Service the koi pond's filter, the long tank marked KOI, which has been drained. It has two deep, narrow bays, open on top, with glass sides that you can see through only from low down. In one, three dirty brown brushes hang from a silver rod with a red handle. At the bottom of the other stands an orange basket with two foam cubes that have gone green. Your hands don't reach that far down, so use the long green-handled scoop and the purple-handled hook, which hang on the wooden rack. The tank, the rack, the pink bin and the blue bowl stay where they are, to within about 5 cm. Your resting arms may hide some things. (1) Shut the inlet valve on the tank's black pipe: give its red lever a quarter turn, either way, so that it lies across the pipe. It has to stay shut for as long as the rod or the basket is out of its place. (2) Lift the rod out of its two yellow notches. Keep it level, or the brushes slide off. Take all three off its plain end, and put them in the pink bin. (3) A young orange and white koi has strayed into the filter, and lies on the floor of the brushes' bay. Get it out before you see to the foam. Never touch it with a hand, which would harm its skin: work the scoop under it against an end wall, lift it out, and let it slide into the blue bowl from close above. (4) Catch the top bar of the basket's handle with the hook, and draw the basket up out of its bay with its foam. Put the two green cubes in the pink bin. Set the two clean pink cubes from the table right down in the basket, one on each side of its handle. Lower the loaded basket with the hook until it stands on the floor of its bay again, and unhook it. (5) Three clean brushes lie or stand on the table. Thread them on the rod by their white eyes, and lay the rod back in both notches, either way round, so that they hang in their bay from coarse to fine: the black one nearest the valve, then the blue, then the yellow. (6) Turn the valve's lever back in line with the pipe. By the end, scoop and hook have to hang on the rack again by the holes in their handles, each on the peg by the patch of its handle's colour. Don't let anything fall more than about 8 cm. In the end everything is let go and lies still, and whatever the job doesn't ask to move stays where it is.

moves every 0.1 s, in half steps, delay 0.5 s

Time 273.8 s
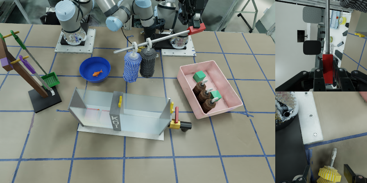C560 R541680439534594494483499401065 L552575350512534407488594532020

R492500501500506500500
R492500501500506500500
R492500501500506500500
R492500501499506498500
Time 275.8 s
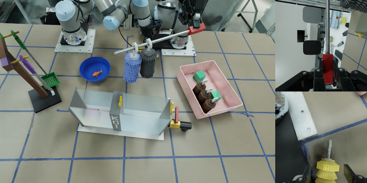C560 R536681439533594490470500405065 L552575350512534407488594532020

R491500499499508498500
R491500499500508500500
R491500499500508500500
R491500499500506500500
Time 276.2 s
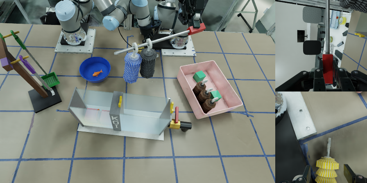C560 R535681439532594489468500405065 L552575350512534407488594532020

R489500500500506500500
R490500501500506500500
R492500501
R494500500
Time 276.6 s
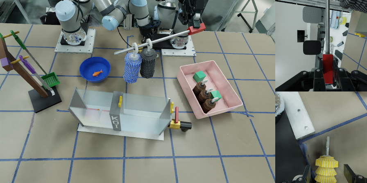C560 R534681438532594488465500406065 L552575350512534407488594532020

R494502500500506500500
R494502500500506500500
R494504500500506500500
R494504500500506500500
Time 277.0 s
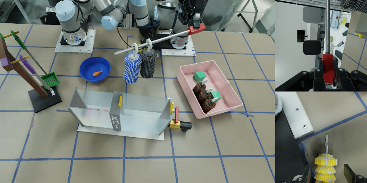C560 R533682438532594488463500407065 L552575350512534407488594532020

R494504500500506500500
R494506500498506501500
R494506500498506501500
R494508500500506500500
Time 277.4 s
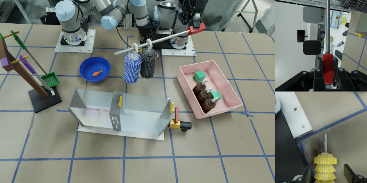C560 R533682438531594487461501408065 L552575350512534407488594532020

R494508500500506500500
R494506500
R496506499
R497506499
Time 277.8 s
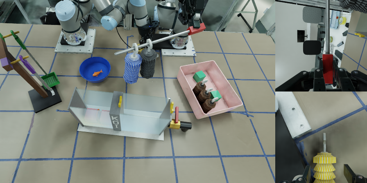C560 R532682438531594486459500409065 L552575350512534407488594532020

R498508501
R500508500
R500508500
R500508500
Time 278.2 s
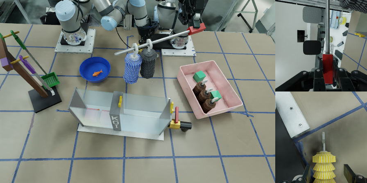C560 R532683438531594486457501410065 L552575350512534407488594532020

R502508499
R502508499
R502508499
R502508499
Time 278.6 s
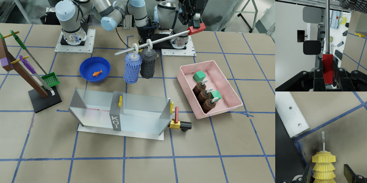C560 R532684438531594486456501410065 L552575350512534407488594532020

R502508499
R502508499
R502508499
R502508499500502500500
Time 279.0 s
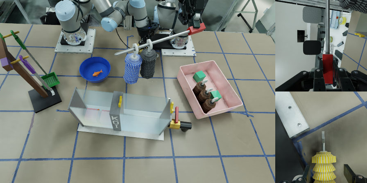C560 R532685438531594486456501410065 L552575350512534407488594532020

R502506499
R503506501
R503504501
R504506501
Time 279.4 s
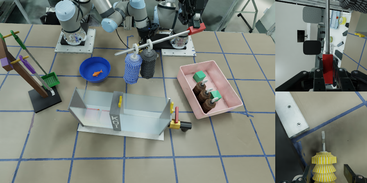C560 R532686438531594486456501410065 L552575350512534407488594532020

R504506501
R504506499
R504506499
R502506499
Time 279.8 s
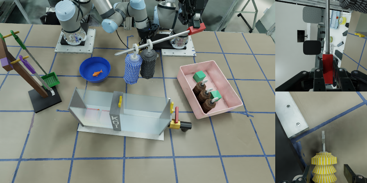C560 R532687438530594486456501410065 L552575350512534407488594532020

R502508499
R502508499
R502508499
R503508501
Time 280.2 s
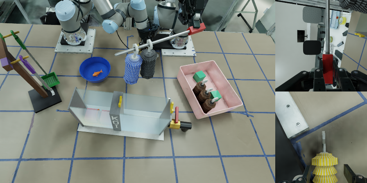C560 R533688438530594486456501410065 L552575350512534407488594532020

R504508501
R504506501
R504506501
R502506499
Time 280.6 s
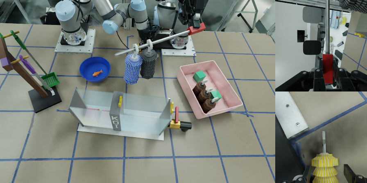C560 R533689438530594486456501410065 L552575350512534407488594532020

R502506499
R502506499
R502506499
R504506499
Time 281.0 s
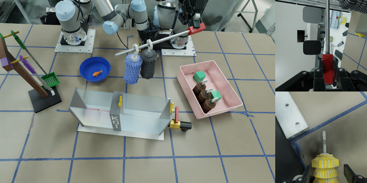C560 R533690438530594486456501410065 L552575350512534407488594532020

R504506499
R504506501
R504508501
R504508501
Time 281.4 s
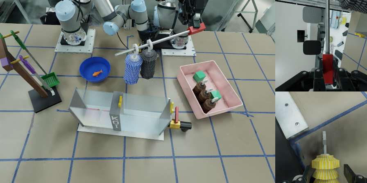C560 R533690438530594486456501410065 L552575350512534407488594532020

R503508501
R502508499
R502506499
R502504499
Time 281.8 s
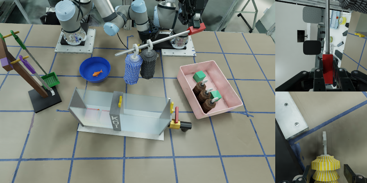C560 R534691438530594486456501410065 L552575350512534407488594532020

hold
hold
hold
hold
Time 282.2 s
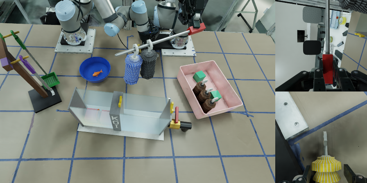C560 R534692438530594486456501410065 L552575350512534407488594532020

hold
R500500500500500500460
R500500500500500500460
R500500500500500500460
hold
R500500500500500500460
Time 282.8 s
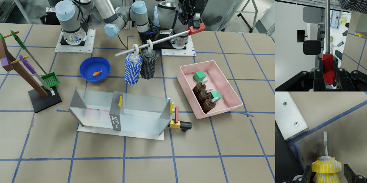C560 R535693438530594485455501410065 L552575350512534407488594532020

R500500500500500500460
R500500500500500500460
R500500500500500500460
hold
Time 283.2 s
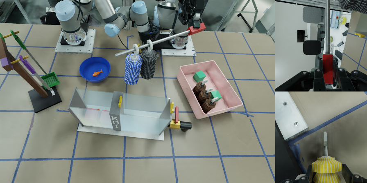C560 R535693438530594485455501410053 L552575350512534407488594532020

hold
hold
hold
R497488497
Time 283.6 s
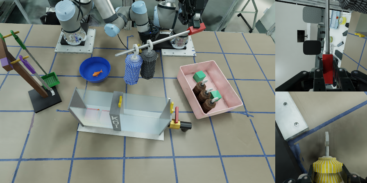C560 R535693438530594485455501410053 L552575350512534407488594532020

R496476495
R494458489
R490440484
R492440484
R493444486
R494460489
R496474495
R497486497
R499492498
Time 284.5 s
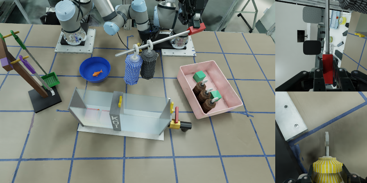C560 R534688436530594485455500411053 L552575350512534407488594532020

R499496498
hold
hold
R502492493499502496490
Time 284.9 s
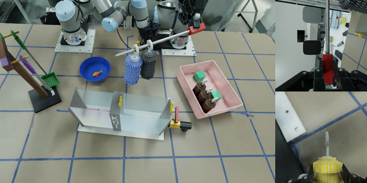C560 R533683435530594485455500411053 L552575350512534407488594532020

R509478471495506491490
R517456439491512482490
R521428397485520469490
R523394354479526459490
R517360314471534447490
R502324279464540439490
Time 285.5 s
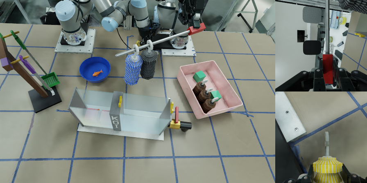C560 R533682435531594485455500411053 L552575350512534407488594532020

R496354321469532449490
R474328306464536445490
R446302294456540441490
R450338335464532453490
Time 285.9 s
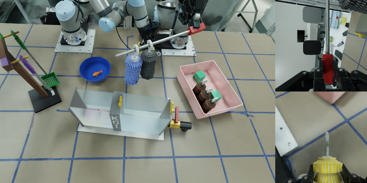C560 R536673422541588476448501415053 L552575350512534407488594532020

R422306320454536448490
R391282318447540445490
R405320356454532455490
R373294356447536451490
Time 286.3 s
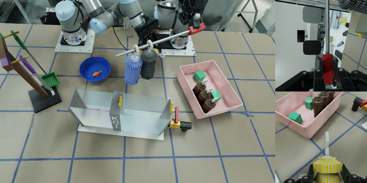C560 R535653397555571457436503423053 L552575350512534407488594532020

R399348400460528465490
R369320400451532462490
R342298407441536459490
R367334430452528466490
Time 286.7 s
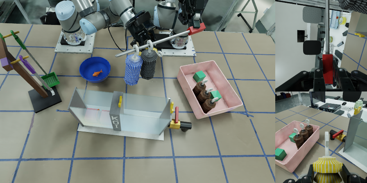C560 R526630375560548436425504434053 L552575350512534407488594532020

R346320442446532466490
R335318460442532467490
R324314477436534469490
R324320494435534472490
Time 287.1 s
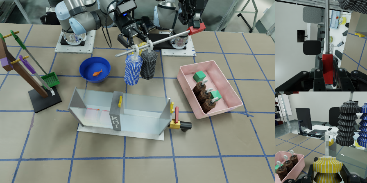C560 R512609362557524421418505443053 L552575350512534407488594532020

R340340510441530476490
R369372519449526482490
R403408519464518487490
R438442516476512492490
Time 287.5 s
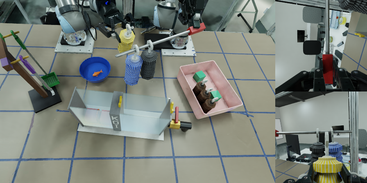C560 R493587354547497412412505453053 L552575350512534407488594532020

R465468510486506496490
R481484507493504498490
R491492503
R496496501
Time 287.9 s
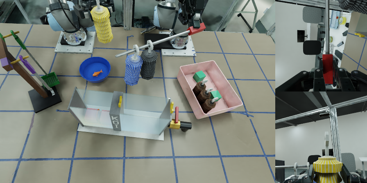C560 R475568355534472410407504463053 L552575350512534407488594532020

hold
hold
hold
R503504490
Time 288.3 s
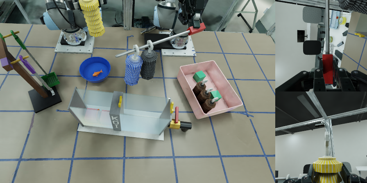C560 R471564356531466411406504466053 L552575350512534407488594532020

R511516464
R525536426
R538564385
R548596354
R555624338
R556642340
R552644359
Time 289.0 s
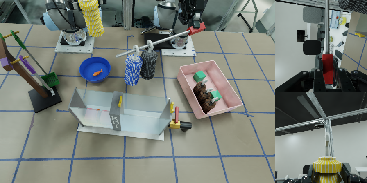C560 R471565354531466411406504466053 L552575350512534407488594532020

R541622392
R528586429
R516554461
R508530480
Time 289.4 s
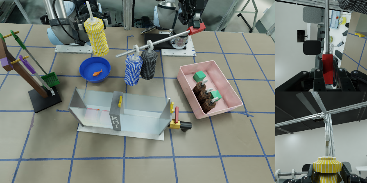C560 R477576336531466411406504466053 L552575350512534407488594532020

R503516490
R502508495
R501504497
hold
